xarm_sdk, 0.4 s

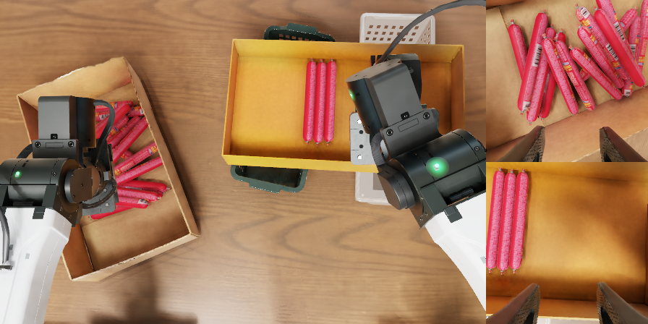R 342 -138 230, 49 -7 -87, 1 -100 8, 39. L 278 286 176, 23 20 -95, 96 12 26, 37. Camera 144 -3 875, 21 9 -97, 2 -100 -9
right.set_servo_cartesian([342.3, -138.1, 230.4, 174.4, -29.5, 3.4])
right.set_gripper_position(359)
left.set_servo_cartesian([278.3, 286.1, 175.7, 164.8, -9.4, 99.8])
left.set_gripper_position(339)

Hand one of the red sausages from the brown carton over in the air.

right.set_servo_cartesian([367.9, -113.4, 235.6, 178.9, -23.3, -1.7])
right.set_gripper_position(345)
left.set_servo_cartesian([288.6, 292.5, 174.7, 171.7, 0.6, 111.3])
left.set_gripper_position(335)
